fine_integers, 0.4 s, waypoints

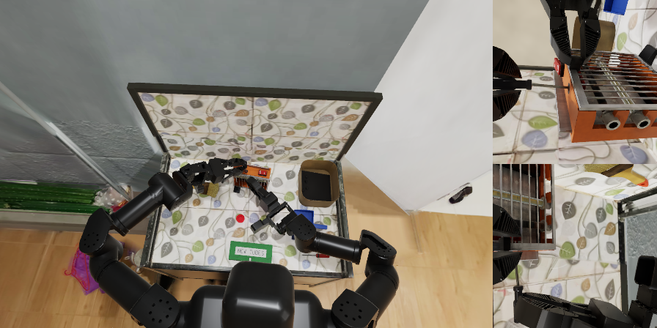R 513 33 163, 75 66 -4, 5 0 100, 16. L 545 64 248, 41 -85 -33, 90 43 0, 14. Camera 51 26 1262, 44 2 -90, 5 -100 0
51307,3305,16347,8261,17499,17148,1646,54530,6422,24802,10561,16812,-7483,1352

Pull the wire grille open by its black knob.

50041,3503,16080,7645,17107,17185,0,54551,6390,24800,10561,16810,-7489,0
